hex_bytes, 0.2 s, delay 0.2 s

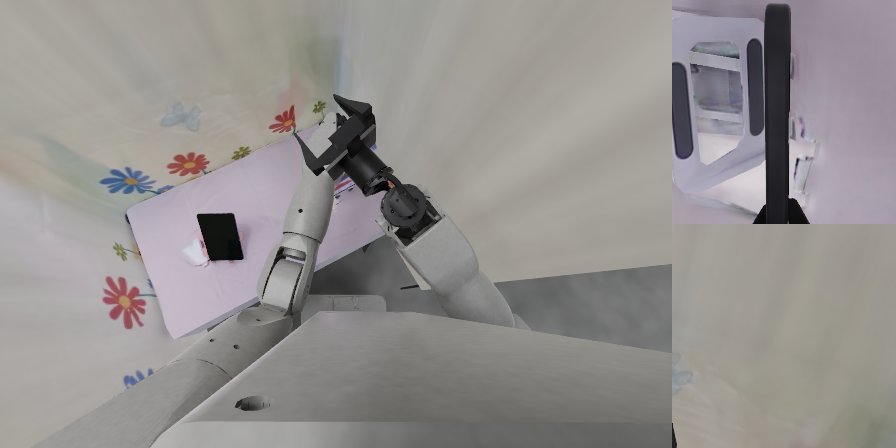R -27 338 297, -66 -9 75, 73 -29 61, 90. L 33 743 454, 16 99 4, 51 -5 -86, 6. Base. Head 0 72. Camera 970, 1 95 30, 100 -1 0

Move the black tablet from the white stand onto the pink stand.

8008008008008008000157EF7F789C80E7FD7F6FFF800800800800800
